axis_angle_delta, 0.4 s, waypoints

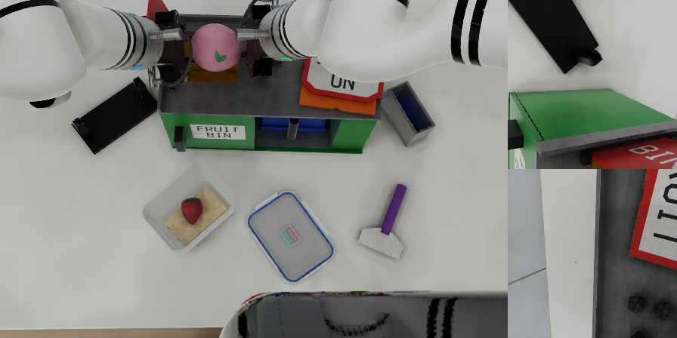R 485 46 174, 44 29 -85, -89 -1 -46, 21. L 480 128 172, 46 -26 -85, 89 6 46, 21. Camera 101 44 791, 32 -1 -95, -2 -100 0

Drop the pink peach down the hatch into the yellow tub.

right position: 0.2 -0.8 -0.2; rotation: -0.91 -0.04 -0.42 1.0; gripper: 2.0
left position: 0.2 0.6 0.1; rotation: 0.72 -0.15 0.68 0.9; gripper: 2.0
